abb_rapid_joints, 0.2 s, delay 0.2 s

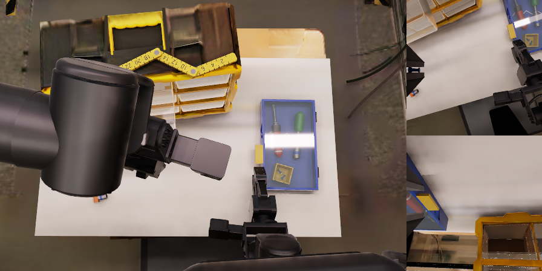R joints -2 -27 83 -103 18 75 -42, 227 -91 70, 86 -2 -50, 50 -1 86, 28. L joints -103 46 -104 -148 63 76 -28, 239 128 340, -8 -5 -100, -95 29 6, 7. Camera 164 49 975, 18 0 -98, -1 -100 0
T_ROB_R: MoveAbsJ [-2.1,-26.7,83.3,-102.9,17.8,74.6,-42.1], vmax, fine, tool0;
T_ROB_R: g_MoveTo 27.9;
T_ROB_L: MoveAbsJ [-103.1,46.3,-103.7,-148.1,62.6,76.0,-27.7], vmax, fine, tool0;
T_ROB_L: g_MoveTo 7.2;

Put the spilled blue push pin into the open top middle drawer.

T_ROB_R: MoveAbsJ [-2.1,-26.5,83.4,-102.5,17.8,74.5,-42.2], vmax, fine, tool0;
T_ROB_R: g_MoveTo 28.1;
T_ROB_L: MoveAbsJ [-121.0,47.3,-136.3,-135.1,10.5,25.7,-57.3], vmax, fine, tool0;
T_ROB_L: g_MoveTo 0.0;
